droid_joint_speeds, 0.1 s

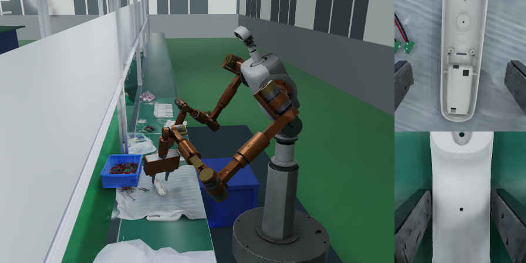R joints 149 -80 -103 -103 5 110 41, 637 -252 17, 38 -9 -92, -20 -98 1, 34. L joints 13 59 -37 -99 -58 81 0, 675 212 63, 12 -32 -94, -93 -36 1, 56. Base. Camera 630 1771 868, -8 -94 -34, -100 8 0

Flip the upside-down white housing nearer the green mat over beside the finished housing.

[0.00, 0.00, 0.00, 0.00, 0.00, 0.00, 0.00, 0.61, 0.00, 0.00, 0.00, 0.00, 0.00, 0.00, 0.00, 0.33, 0.000, 0.000, 0.00]
